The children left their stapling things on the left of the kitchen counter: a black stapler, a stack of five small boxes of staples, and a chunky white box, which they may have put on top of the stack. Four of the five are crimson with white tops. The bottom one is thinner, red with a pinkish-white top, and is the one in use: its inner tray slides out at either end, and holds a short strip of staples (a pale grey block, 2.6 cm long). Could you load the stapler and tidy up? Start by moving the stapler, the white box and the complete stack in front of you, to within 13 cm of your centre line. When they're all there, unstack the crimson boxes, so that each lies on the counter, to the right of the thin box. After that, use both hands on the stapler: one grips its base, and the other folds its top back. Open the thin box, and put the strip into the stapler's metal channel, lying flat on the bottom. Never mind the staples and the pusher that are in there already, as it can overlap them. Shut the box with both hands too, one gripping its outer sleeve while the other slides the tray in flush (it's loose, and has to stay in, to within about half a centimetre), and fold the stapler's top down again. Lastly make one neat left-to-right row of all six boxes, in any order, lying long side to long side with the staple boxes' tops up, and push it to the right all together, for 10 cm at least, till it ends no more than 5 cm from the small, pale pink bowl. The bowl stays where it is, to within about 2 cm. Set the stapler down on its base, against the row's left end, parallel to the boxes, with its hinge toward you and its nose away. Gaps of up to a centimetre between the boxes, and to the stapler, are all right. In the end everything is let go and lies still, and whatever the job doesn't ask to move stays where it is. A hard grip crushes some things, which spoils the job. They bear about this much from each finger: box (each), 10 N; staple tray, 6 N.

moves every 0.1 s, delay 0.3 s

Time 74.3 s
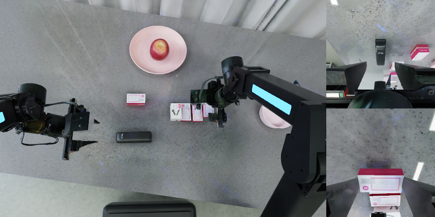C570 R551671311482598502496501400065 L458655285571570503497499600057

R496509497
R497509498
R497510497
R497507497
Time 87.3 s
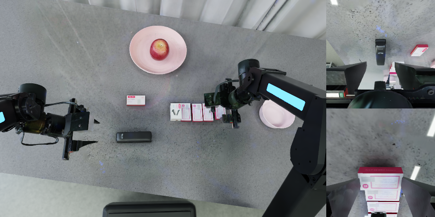C570 R562674311482598501501501400063 L458655285571570503497499600057

R496505496498500503500
R496502497499499503500
R496501497499499503500
R496502497499500503500
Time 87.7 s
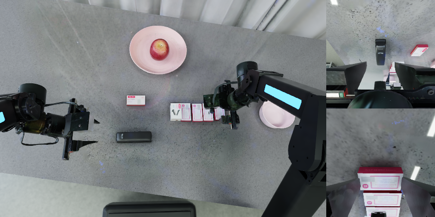C570 R562676311482598500500501400063 L458655285571570503497499600057

R496502497499500503500
R497501497
R499501498
hold
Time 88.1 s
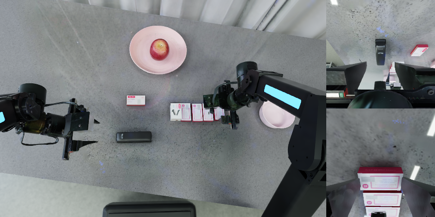C570 R562676310481598500501500400063 L458655285571570503497499600057

hold
hold
hold
hold
